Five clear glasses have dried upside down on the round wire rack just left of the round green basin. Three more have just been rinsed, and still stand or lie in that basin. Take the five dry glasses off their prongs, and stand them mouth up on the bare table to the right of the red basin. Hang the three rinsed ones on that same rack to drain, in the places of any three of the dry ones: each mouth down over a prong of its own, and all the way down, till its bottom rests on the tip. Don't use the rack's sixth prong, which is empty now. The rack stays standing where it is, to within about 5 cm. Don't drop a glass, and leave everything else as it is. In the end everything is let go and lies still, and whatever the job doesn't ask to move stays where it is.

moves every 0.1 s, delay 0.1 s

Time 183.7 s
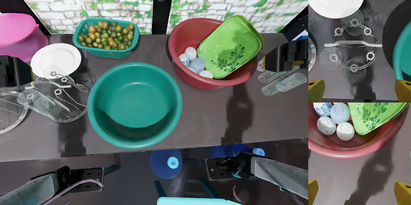C566 R590567314498588547599496513085 L419572298494590543599499514077

hold
hold
hold
hold
hold
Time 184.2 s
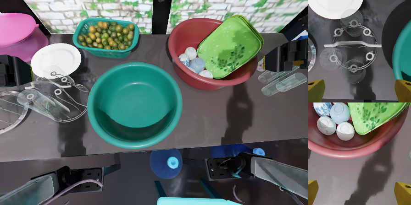C566 R590567314498588547599496513085 L419571298495590544599499514077

hold
hold
hold
hold
hold
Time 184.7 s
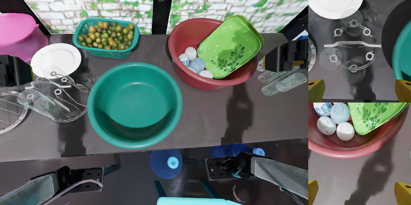C566 R590567314498588547599496513085 L419571298495590544599499514077

hold
hold
hold
hold
hold
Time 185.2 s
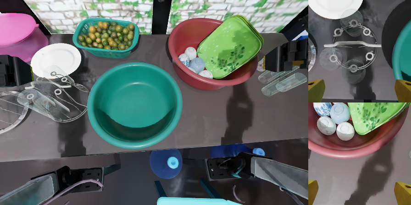C566 R590567314498588547599496513085 L419571298495590544599499514077

done
